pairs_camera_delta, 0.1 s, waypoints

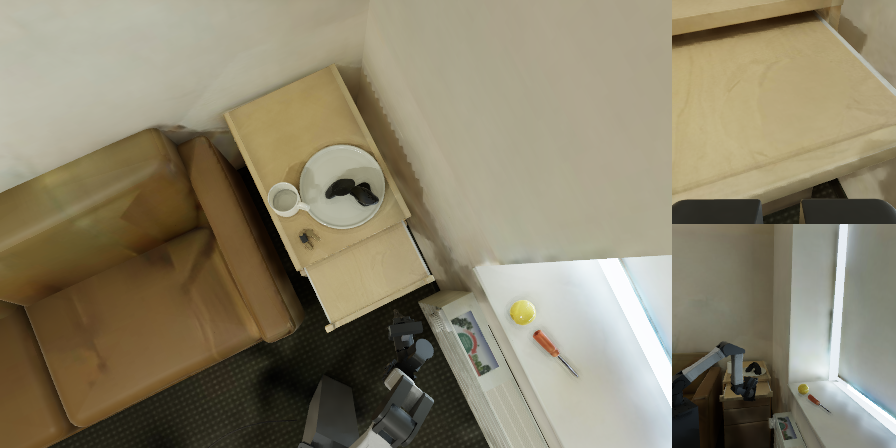R 187 280 1531, -12 -81 57, 99 -12 4, 0. Camera 1503, 0 -12 -99

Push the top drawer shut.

position x=+4 y=-8 z=+0 rotation rx=+1.2 ry=+0.7 rz=-0.4
